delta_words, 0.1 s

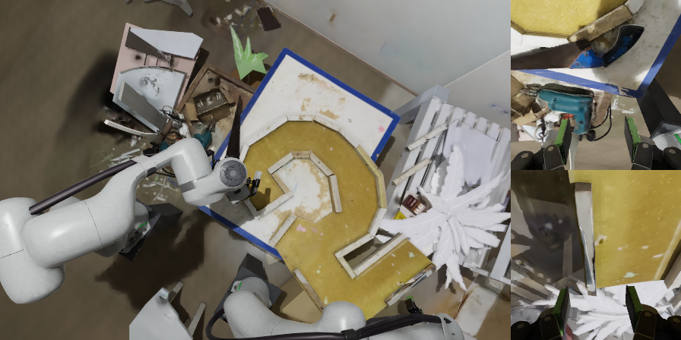R 639 1201 -452, 25 92 31, -59 -11 80, 63. L -118 1045 61, -17 98 4, -23 0 -97, 62. Camera 1359, 0 100 8, 100 0 0

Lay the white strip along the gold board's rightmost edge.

R left 3 down 3 near 3 tipnear 1 tipleft 2 close 1 L right 0 tipaway 0 open 1
